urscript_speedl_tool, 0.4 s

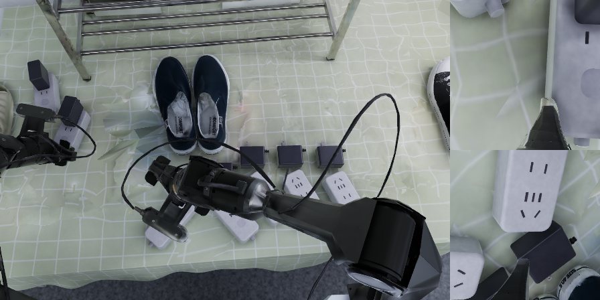R -98 743 234, -29 91 28, -81 -39 43, 83. L -381 819 351, 9 90 43, 98 0 -21, 51. Camera 854, 0 92 39, 100 0 0

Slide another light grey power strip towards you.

speedl(in_tool([0.029, -0.012, -0.007, -0.24, 0.20, 0.62]), a=5) # right
rq_move(44) # right
speedl(in_tool([-0.044, 0.066, -0.020, -0.02, 0.01, 0.04]), a=5) # left
rq_move(133) # left
